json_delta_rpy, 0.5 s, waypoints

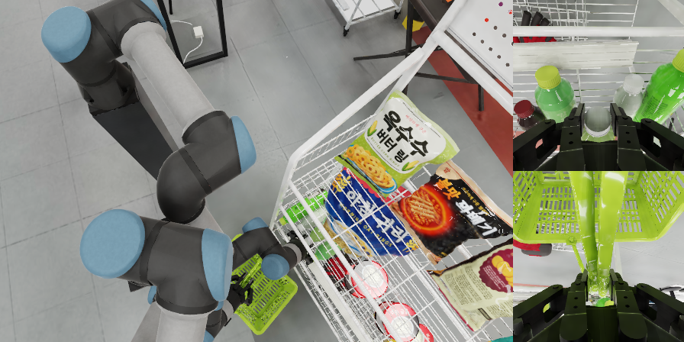R 177 -383 415, 64 36 -68, -47 88 2, 21. L 439 -341 473, 59 15 -79, -20 98 4, 29. Camera 210 -397 1634, 12 32 -94, 93 -36 0

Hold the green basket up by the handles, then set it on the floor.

{"right": {"position": {"x": 1.2, "y": 1.3, "z": 1.2}, "rotation": {"roll": 0.2, "pitch": -0.1, "yaw": 0.0}, "grip": 0.01}, "left": {"position": {"x": -25.7, "y": -1.3, "z": 6.0}, "rotation": {"roll": -1.7, "pitch": 7.0, "yaw": -0.8}, "grip": 0.00}}
